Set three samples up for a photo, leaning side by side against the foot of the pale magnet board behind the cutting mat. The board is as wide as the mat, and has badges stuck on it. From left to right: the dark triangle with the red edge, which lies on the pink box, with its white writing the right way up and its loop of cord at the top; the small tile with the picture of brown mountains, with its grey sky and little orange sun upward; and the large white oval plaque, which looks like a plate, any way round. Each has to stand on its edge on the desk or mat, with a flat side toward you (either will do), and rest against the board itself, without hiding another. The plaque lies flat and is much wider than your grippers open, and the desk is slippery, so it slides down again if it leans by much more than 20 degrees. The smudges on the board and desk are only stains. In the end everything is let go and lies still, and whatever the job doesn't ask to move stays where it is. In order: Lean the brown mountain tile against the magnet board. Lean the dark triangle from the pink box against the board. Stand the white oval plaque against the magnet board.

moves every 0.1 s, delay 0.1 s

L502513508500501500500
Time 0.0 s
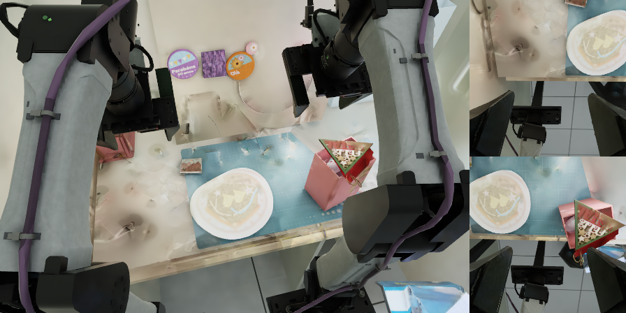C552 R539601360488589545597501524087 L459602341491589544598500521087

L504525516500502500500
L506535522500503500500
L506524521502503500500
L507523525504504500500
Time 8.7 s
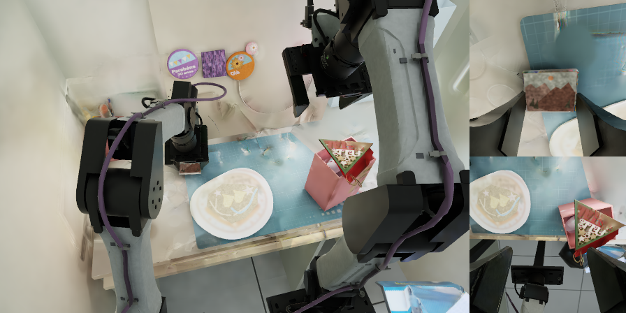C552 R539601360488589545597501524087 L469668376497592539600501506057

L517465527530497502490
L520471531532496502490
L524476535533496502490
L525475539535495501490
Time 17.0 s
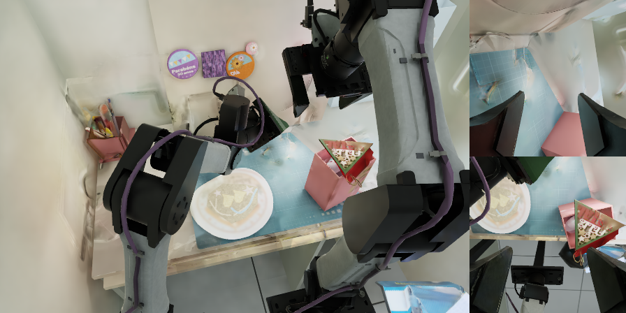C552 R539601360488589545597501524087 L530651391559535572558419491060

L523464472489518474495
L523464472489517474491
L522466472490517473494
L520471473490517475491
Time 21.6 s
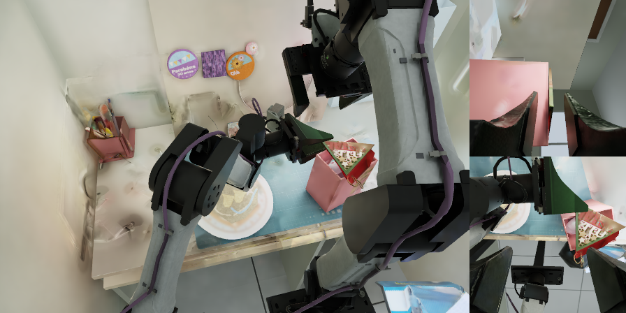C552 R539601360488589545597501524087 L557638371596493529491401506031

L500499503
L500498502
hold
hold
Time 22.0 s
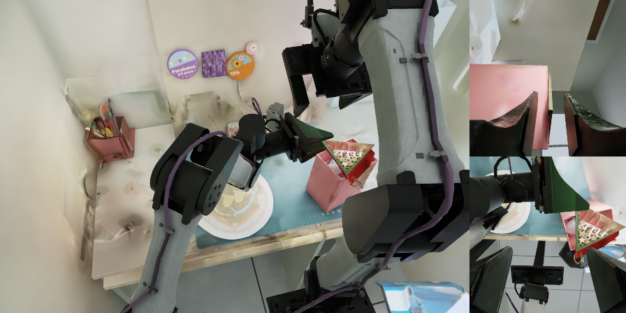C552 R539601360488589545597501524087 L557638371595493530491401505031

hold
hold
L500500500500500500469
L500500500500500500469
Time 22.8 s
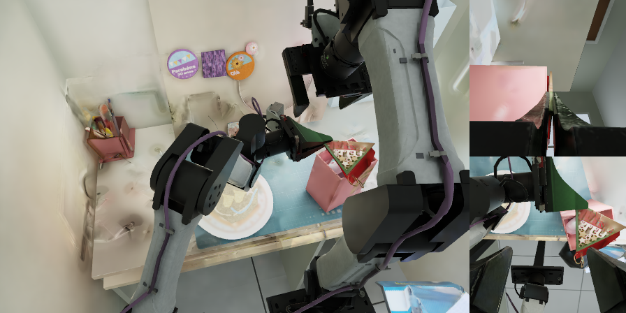C552 R539601360488589545597501524087 L557638372595493530491401505003

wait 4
L497493502
L495485505
R497501497503496498500 L482478505501500501497
R494501494506492496500 L470472503501501502497
R492501492510489494500 L459466501501502503497
R493496494511491495500 L465469498502502502497
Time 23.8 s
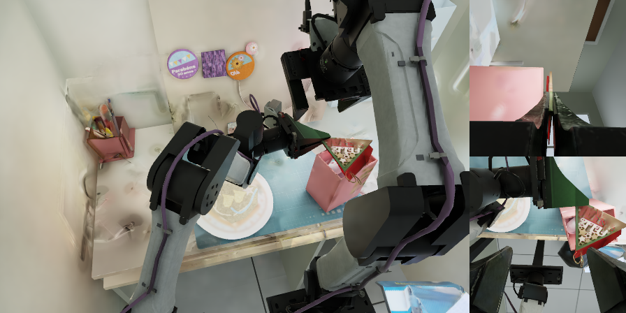C552 R538604358487589544596500529087 L552634374595493531491401505003

R495494496513491494500 L464479491502503504497
R496495499513490493500 L463492484501505506497
R493499498513488492500 L456498480500506508497
R495497500511491493500 L463495484501505506497
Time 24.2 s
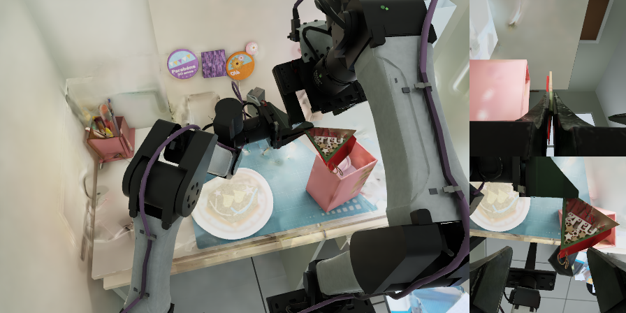C552 R535604355486585551592493538087 L542630374595495530494400502003

R495496500513490493500 L461493486505506508497
R494497501515489492500 L461496484507508511497
R493499499515488492500 L461499482506509513497
R491498499517486491500 L460500484508509516497
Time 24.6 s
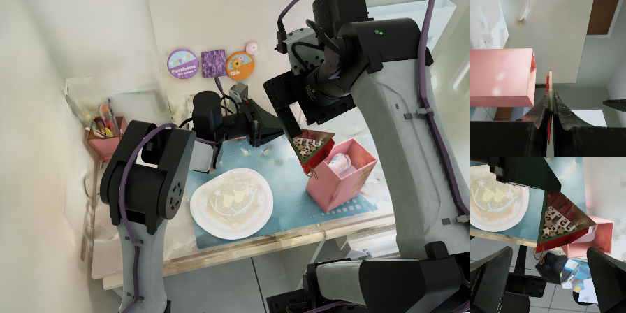C552 R532605353484582556587484548087 L530628374596500528502400494003

R490497500520485490500 L463502485510511519497
R487500501521483489500 L468502488511513521497
R487499502522482489500 L471501488512514522497
R487499505523482489500 L472504485511514522497
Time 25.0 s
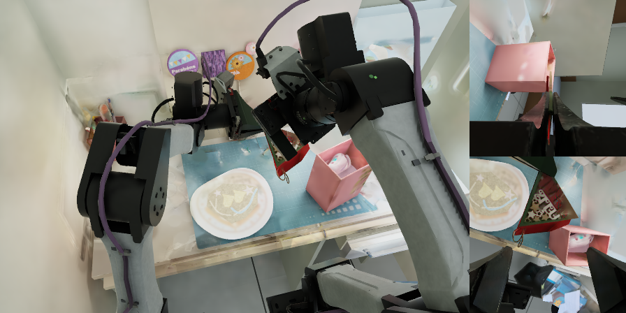C552 R528608349480575563574470560087 L521629377596516524521404479004

R486499506524482489500 L473507481509514522497
R485499507524482489500 L472510482508514523497
R484499508524483490500 L472516484507513523497
R483499510525483490500 L472525484504511524497
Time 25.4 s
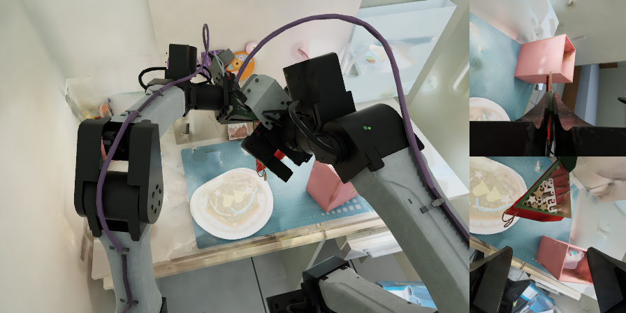C552 R523613347473566570557452567087 L515625380593532520537418456004

R482500511525483490500 L473528482502510524497
R481500512525483491500 L474524484502510523497
R481499513525483491500 L474517487504510522497
R480500514525483492500 L475515489505510522497
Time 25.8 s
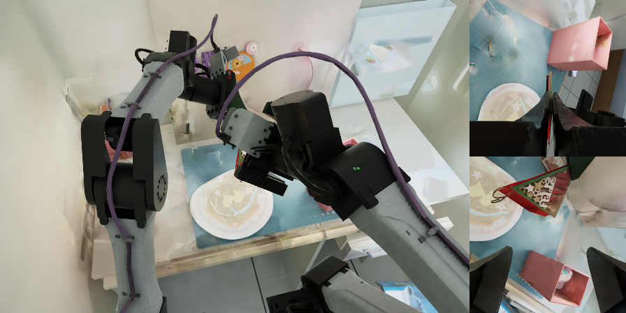C552 R517620347465558573536436568087 L509630381584551518552435444004

R478501514525482492500 L475515489505510522497
R477501514525481493500 L476515490505510522497
R474501513525480493500 L477515491504510522497
R472500512526479494500 L483513488500507515497
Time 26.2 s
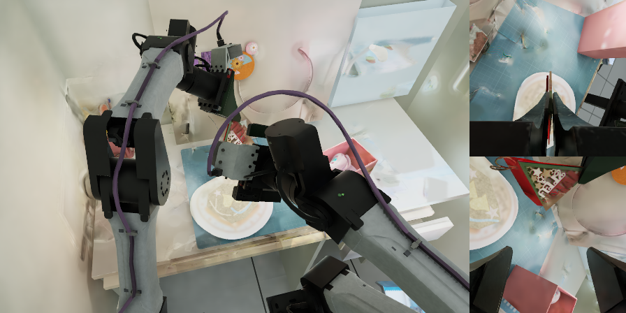C552 R513627350458551575517423562087 L502632384572566522560457432004

R469500511526477495500 L490511485496505509497
R468500510526477495500 L496509482493504504497
R467498510526476495500 L499507482492503501497
R468498511526477496500 L500505483492502500497
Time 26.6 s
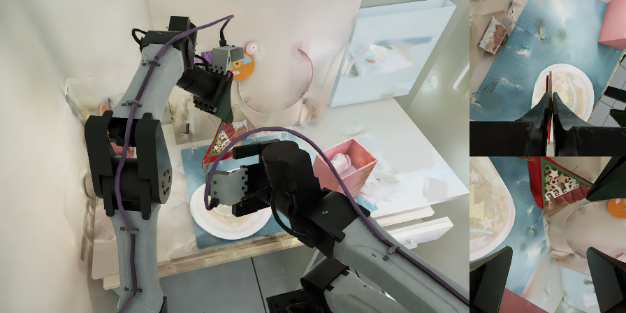C552 R507635352447544573497413550087 L499633385567571522561465429004

R468499511526476496500 L501504484492502499497
R469502511524477495500 L501504485493502499497
R472498510523480497500 L501503488494501499497
R475491509522482499500 L502501492496501499497
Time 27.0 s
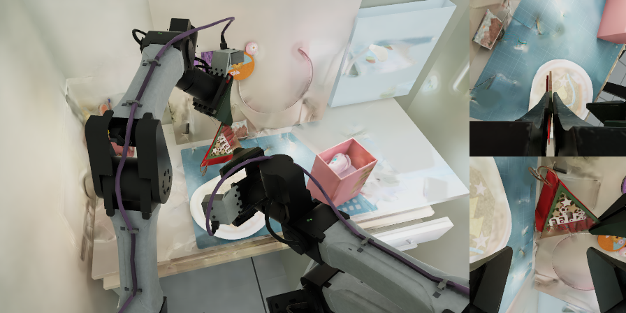C552 R500644354436541566478409535087 L498634382566573519561463430004

R479486507521485501500 L502500495497500498497
R483485507519488502500 L502499497
R485484505517489503500 L502499499
R488487504514491502500
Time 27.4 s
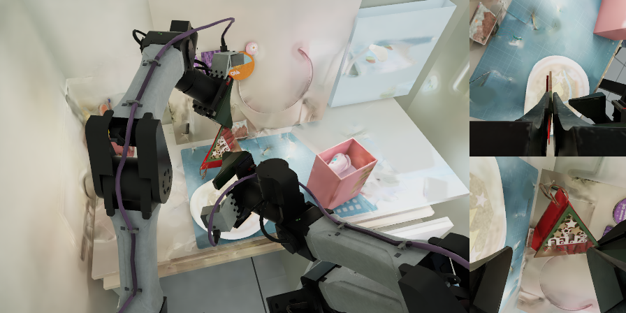C552 R495647355430536561471407523087 L499634381567572517560461430004

R490489504513492502500
R490491503512493502500
R491494502511493501500
R493491501509494502500
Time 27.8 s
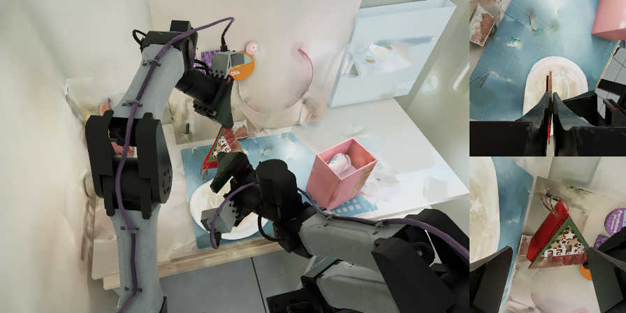C552 R493649356427534559468406515087 L499634381568572516560460430004

R495488501508496503500
R497487501507497503500
R498490500506498503500
R499492500505498502500
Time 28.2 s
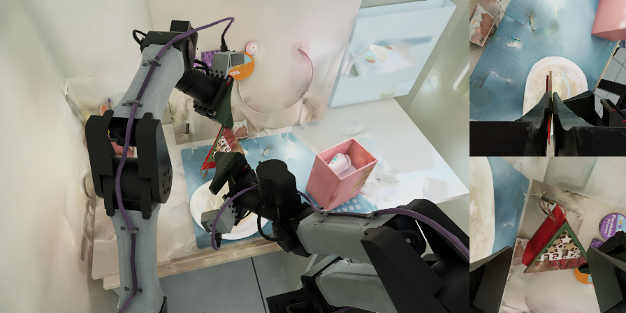C552 R492647357425532558469406511087 L499634381568572516560460430004

R499493500504499502500
R499494500503499502500
R499496500
hold
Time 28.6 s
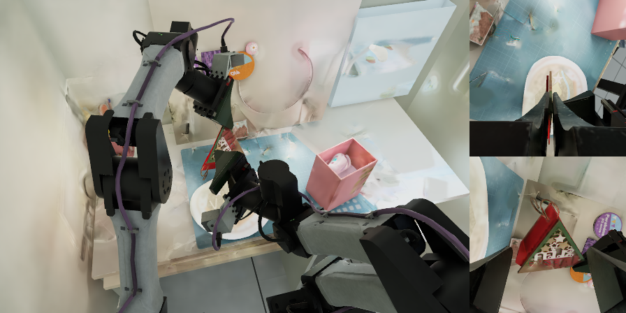C552 R492646357424528558470405508087 L499635381568572516560459431004

hold
hold
hold
hold
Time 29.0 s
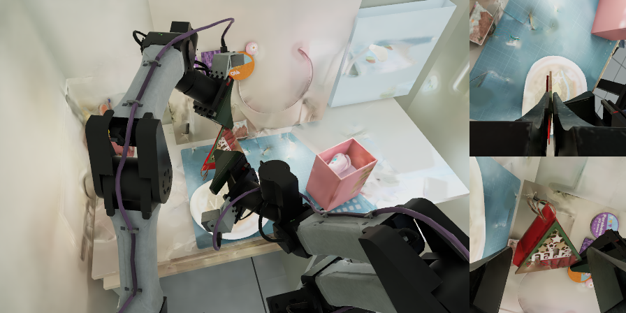C552 R491645357424527558471405507087 L499635381568572516560459431004

hold
R497505505497500499500
R493507508495500499500
R491506511494500499500
R490495512497500501500
R489489513
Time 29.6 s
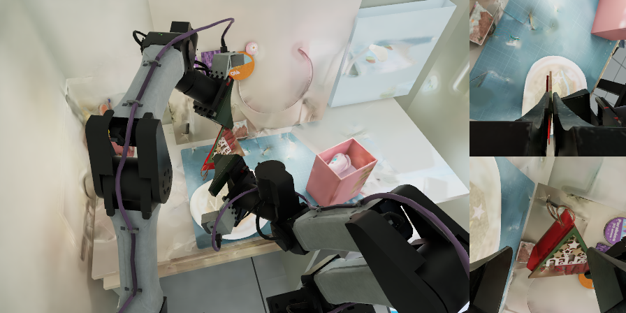C552 R491650358425533557468406512087 L499635381568572516560459431004

R490493511498500502500
R490495510
R489492511498500502495
R489491512499500502495
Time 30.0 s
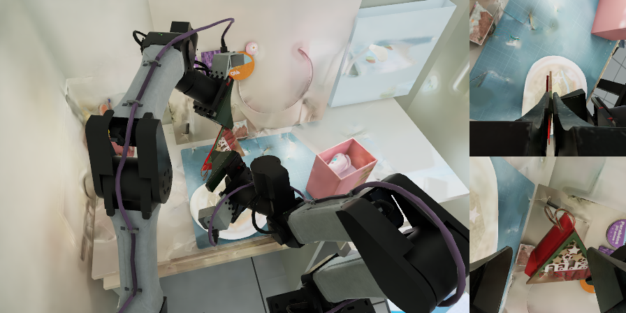C552 R489651360425535556467407514085 L499635381568572516560459431004

R489492511
R491494508
R492493506
R494493505
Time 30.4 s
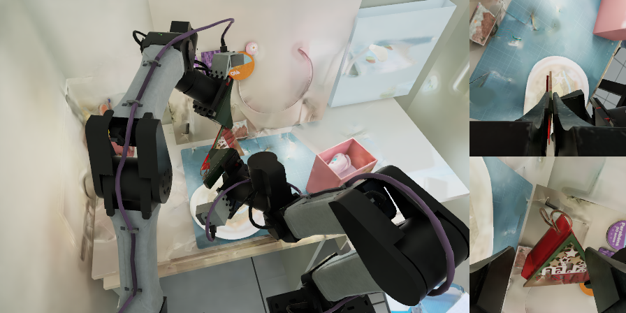C552 R488651362425535556467407514082 L499635381567572517560460431004

R494493505
R494493505
R493493505
R495493505
R497495503 L501499498
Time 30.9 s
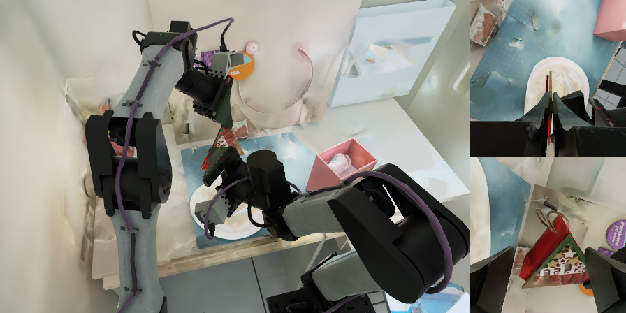C552 R487648363424533557469406513082 L499635381568572517560460431004

R499502499
R500505498
R500504498
R500502498
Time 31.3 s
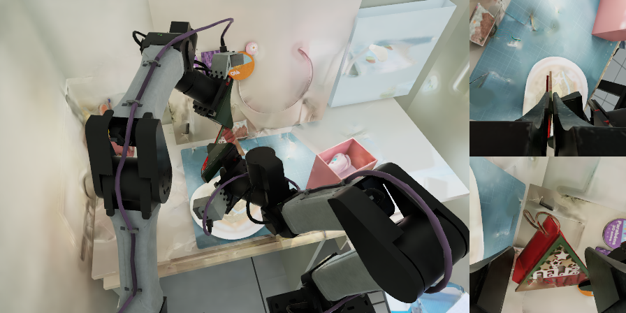C552 R487648364424533557469406514082 L499635381568572517560459431004

R500502498
hold
hold
hold
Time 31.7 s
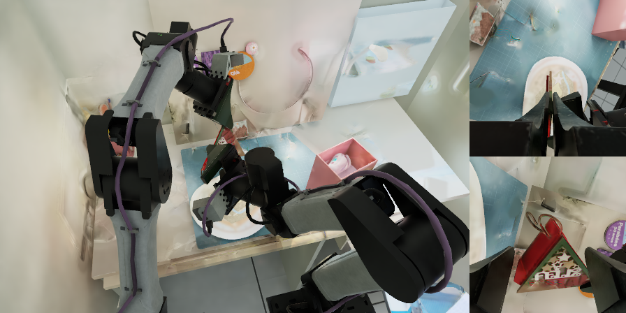C552 R487649363424534556469406515082 L499635381568572516560459431004

hold
R500501500500500500495
R499502501500500500495
R499502501500500500493
R499502501
hold
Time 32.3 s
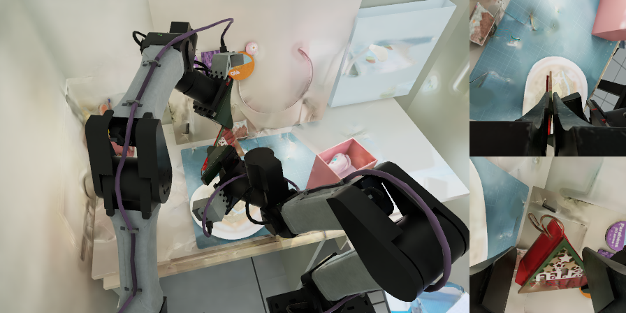C552 R487650363424535556468406515074 L499635381568572516560459431004

R499499501
R499499502
R500498502
R500498502501500500474
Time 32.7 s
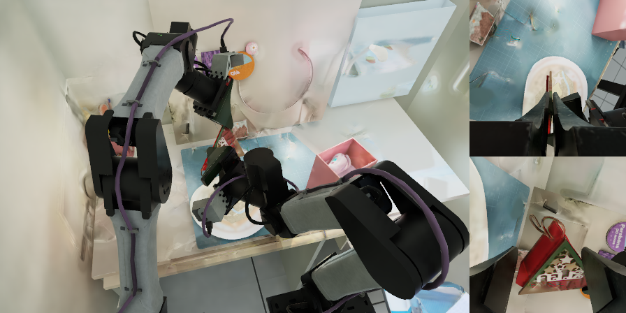C552 R486650363424535555468406515074 L499635381568572516560459431004

R500498501500500500474
R501501500499501499483
R502504500498501499489
R502504500498501499489
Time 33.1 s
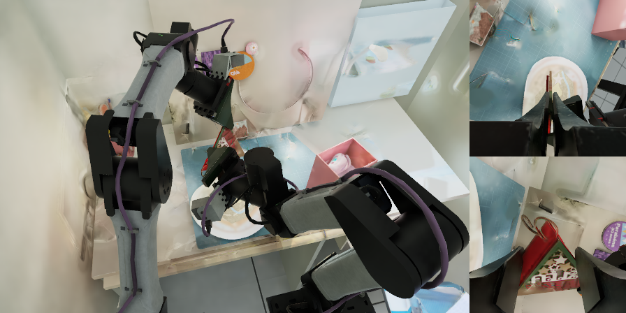C552 R486648364424533556470406514059 L499635381568572516560459431004

R502504500499501499489
R502503500
R502503500
R502503500
R502503500
R502503500
R502503500
R502503500
R502503500
R501503500
R501503500
R501503500
R501503500
R502503500
R502503500
R501503500
R501503500
R501503500
R501503500
R501502500
R501502500
R501502500
hold
L500498501501500500523
L499498501501500500523
L497493502501500500518
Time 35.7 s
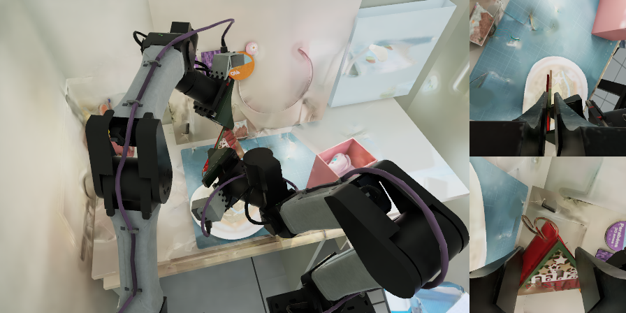C552 R487652363427538556466408519059 L499634381568572517560460430025

R495487500504497503490 L495491503
R493483501506497504490 L490483506
R493483501506497504490 L485478507
R493483501506497504490 L483488507495501501500
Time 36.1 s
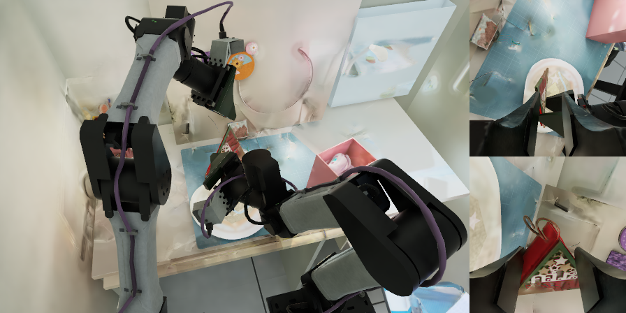C552 R488653363427540556465408521058 L498619382568570523560466427025

R494483504503501509490 L477502503495498503500
R494483505500504514490 L474511498495496506500
R495487504498505515490 L477513498497495506500
R496493504495507516490 L474496502506494507500
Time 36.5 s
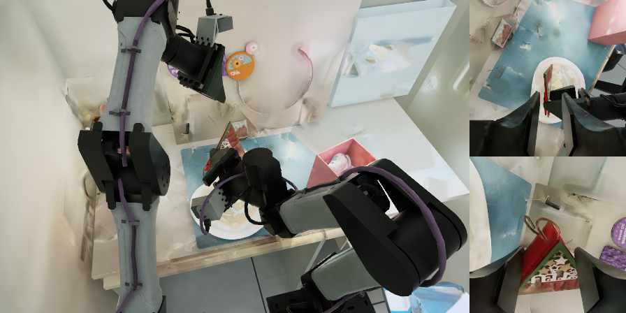C552 R487649365425532559475405519058 L491615382565572526564468430025

R497499503492508516490 L472481505513493508500
R499501502493508514490 L475480511515493507500
R500501503492510515490 L473479515517492507500
R500500504492511516490 L471483517516491508500
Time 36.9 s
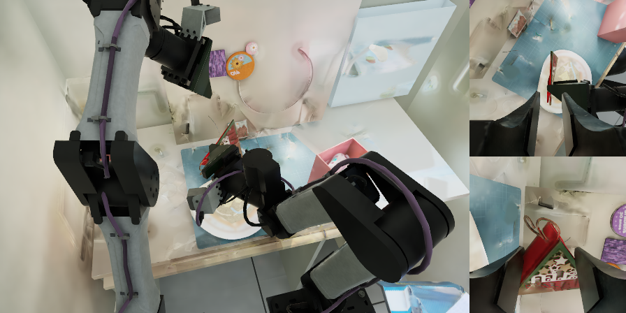C552 R486648366425525561489404526058 L485605379558571539570480431025

R500500504492510514490 L474490519513492507500
R501500505492511515490 L472485518515491507500
R501499506492512516490 L470481516516490507500
R501501505493510514490 L473484516514490507500
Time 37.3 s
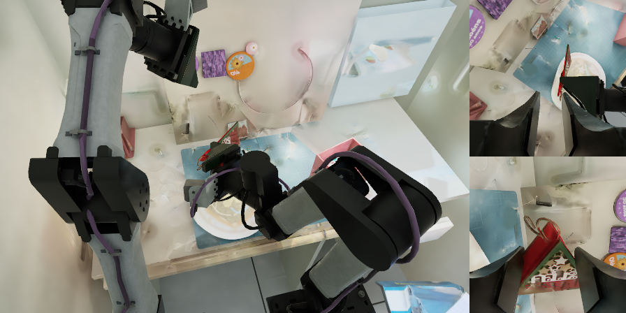C552 R485648367428520566505406534058 L477598378550569552576493436025

R501499506492511516490 L471477515516489507500
R500497508492512517490 L471476513517489507500
R499497507493511515490 L473482513515490506500
R498496509493511516490 L471478512516488507500
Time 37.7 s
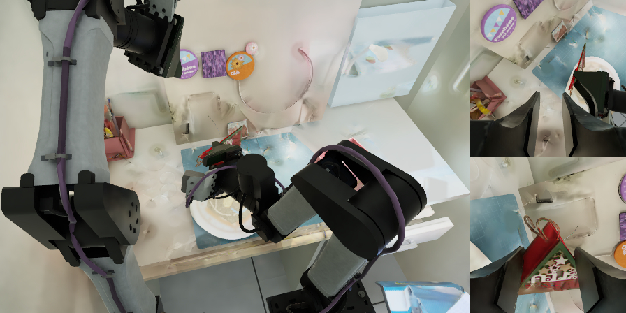C552 R485649368432517571520411541058 L470588375541563566582506443025

R498493511494512518490 L470474512517488507500
R497491512495511517490 L472479513515489506500
R496491512495511517490 L471476510517488506500
R495489513494512518490 L470474507517487506500
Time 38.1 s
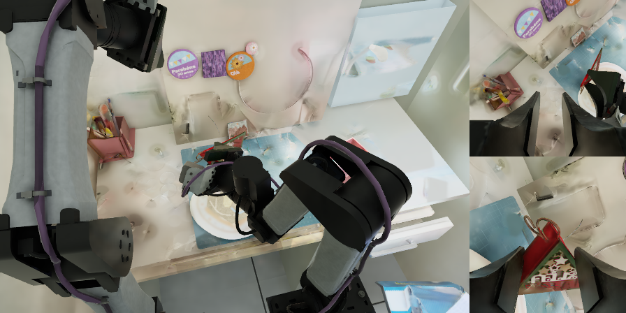C552 R485649370437514576535417544058 L464579371531555577587517453025

R495491512495511517490 L473477508516488506500
R495493513494511517490 L471472506518487506500
R496495513493512518490 L471471504518486506500
R496494512494511516490 L472475507516487506500
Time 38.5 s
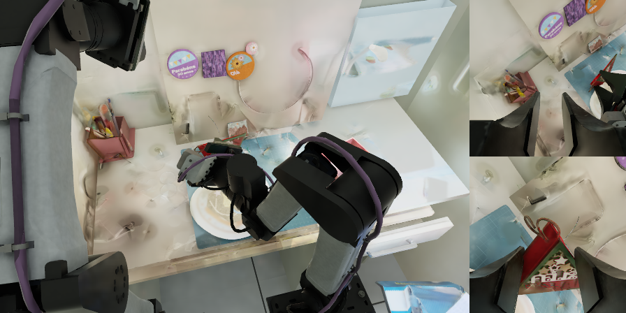C552 R483648373442510581551426545058 L458571365520546587590527466025

R494494513494511517490 L471471505517487506500
R494495514493512518490 L470470502518486506500
R494496513494511516490 L472475503516487505500
R494497514493511516490 L472471500518486505500
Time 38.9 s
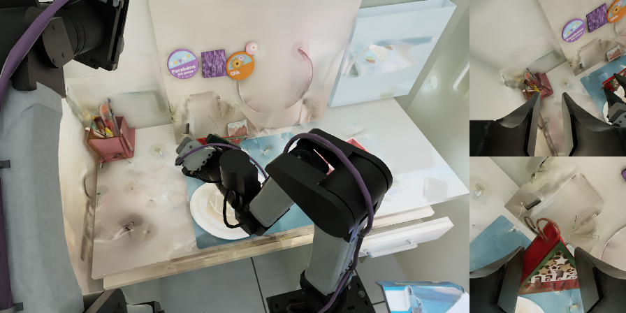C552 R482646377449507586565438544058 L452563359508534594592534480025

R494498515492511517490 L471467499519486505500
R494501514492510515490 L472471502517487505500
R493505515490511516490 L478477509513490504500
R492510517488512516490 L484487517509494503500
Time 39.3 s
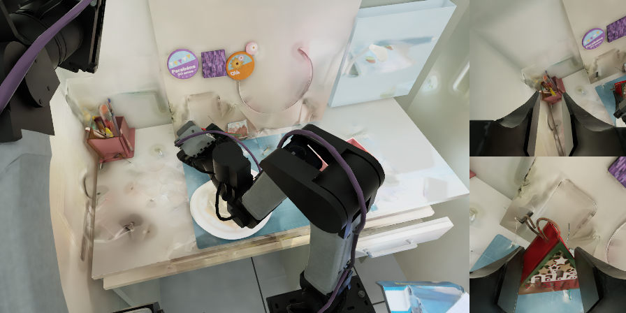C552 R480643381456502590578452540058 L448555352498520598592540494025

R490512520487514518490 L486495522505495502500
R490514522486515519490 L487499523503496501500
R491518523485515519490 L488498522503496501500
R493521522485514518490 L489498522503497501500
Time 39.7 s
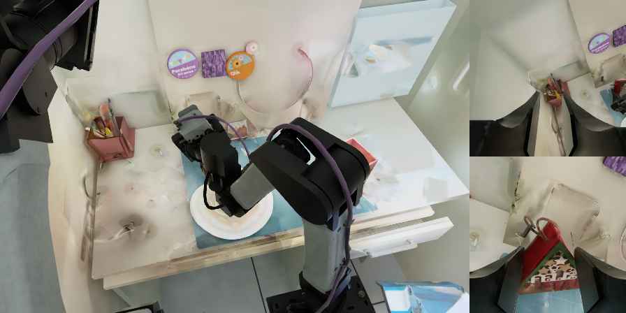C552 R476643388466503594590472534058 L447554352496519598592540496025

R496521516488511514490 L490498521503498501500
R498522513489509510490 L492498516503498501500
R500521513491508507490 L496496510503499501500
R500519513492507506490 L499493504503500501500
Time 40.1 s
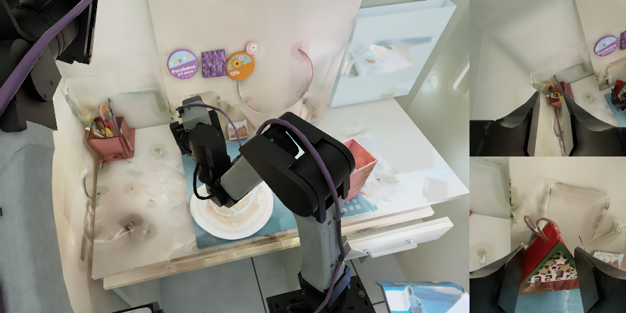C552 R474645392472507596595488529057 L444555357493518598591540499025

R500518512493507505490 L500494501
R501518511494507504490 L501497500
R502517512494507503490
R503517512495506503490
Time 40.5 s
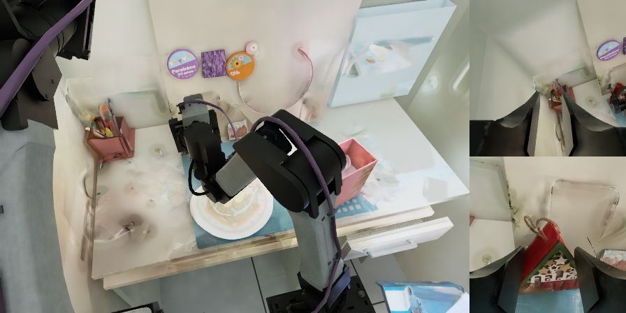C552 R472647394474509596596495526057 L444554358493516598591541500025

R504516512495506503490
R505515510495506501490
R505512507496505500490
R505511505497504499490
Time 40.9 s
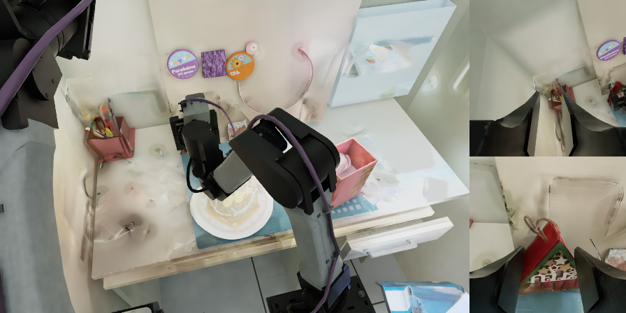C552 R472649396476510597597498524057 L444554358493516598591541500025

R505511505497504498490
R505511505497504498490
R505511505497504498490
R504510504497503498490
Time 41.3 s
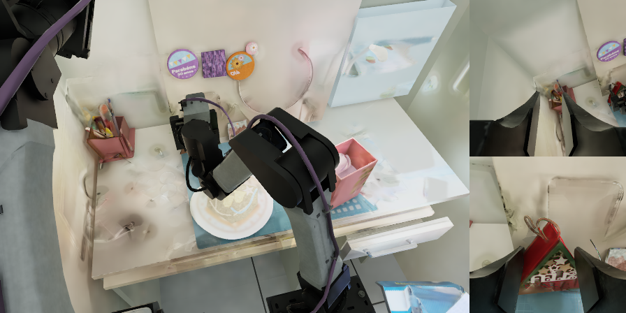C552 R472650397478511597597498523057 L444553358493516599591541500025

R504507502498502499490 L500502500
R502503501 L500502500
L500502500
L500502500
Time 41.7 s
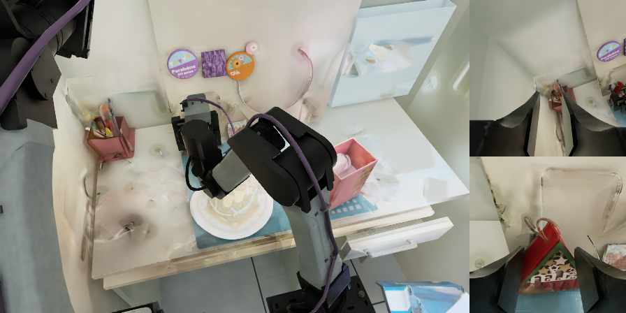C552 R473651397480513597598498521057 L444553358493516599591541500025

L501502500
L501502500
L501502500
L501502500
L501502500
L501502500
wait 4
R498501505
R497503510501501500490
R497505514
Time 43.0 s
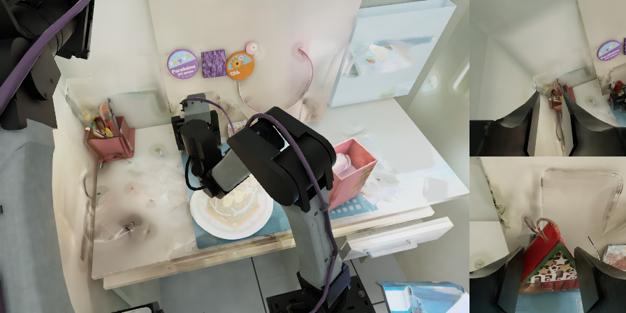C552 R473652399480512597598498520057 L444553357493516598591541500025

R497505514501501500490
R498502509
R497499508501501501490
R497499508
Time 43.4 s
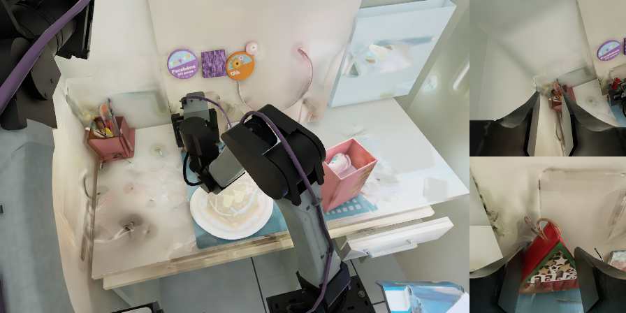C552 R472654402482513597598498519057 L444553357493516598591541500025

R497500509
R499502507
R500505503
R500508500
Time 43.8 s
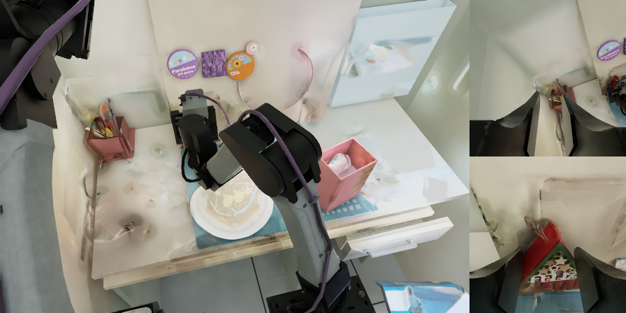C552 R472654405482512598598498518057 L444553357493516598591541500025

R500509500499500499490
R500506500
R500505499
R500505499
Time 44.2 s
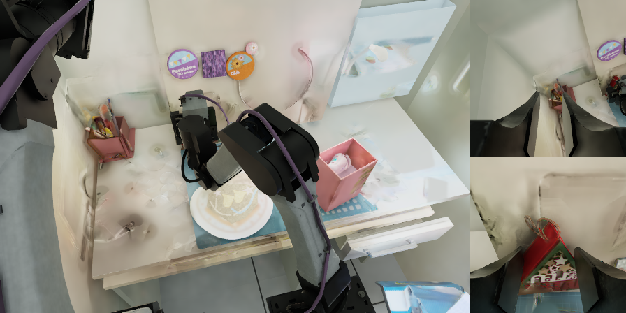C552 R471655405483512598598498518057 L444553357493516598591541500025

R500505499
R500505499
R500505499
R500505498
R500505498
R500505498
R500505498
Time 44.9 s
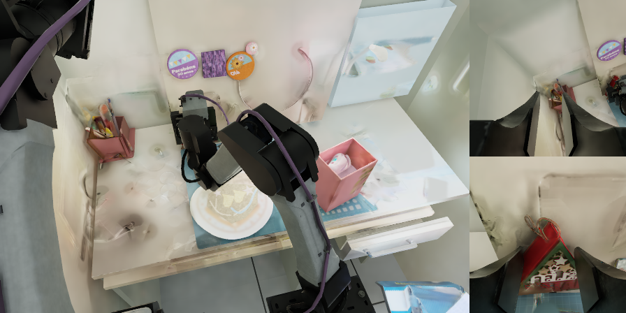C552 R471655405483512598598498517057 L444553357493516598591541500025

R500503497499500499523
R501501496499500499523
R501498494499499499518
R501494491
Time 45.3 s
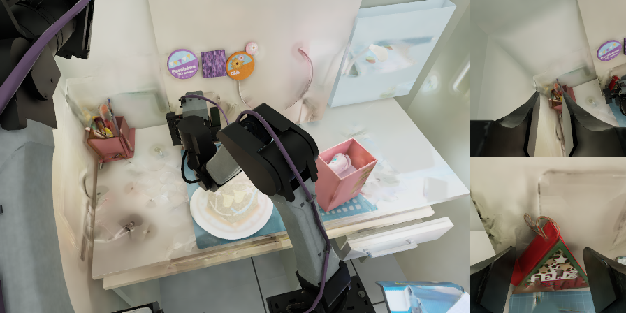C552 R472655405483512598598498517079 L444553357493516598591541500025

R504490483
R507485475498499499500
R509484472493497498500
R507479473490494498500
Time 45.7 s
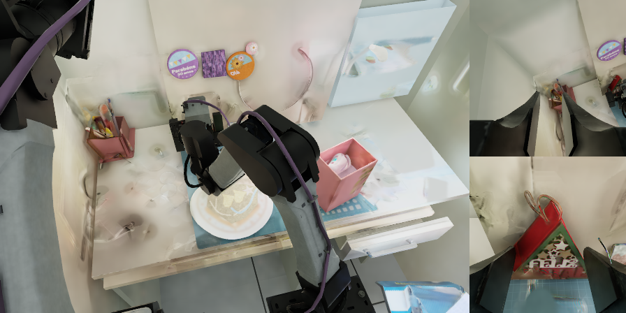C552 R475659401483518597598495518079 L444553357493516598591541500025

R506484474486492496500
R507497472481489494500
R509510469477488492500
R511515468475487491500
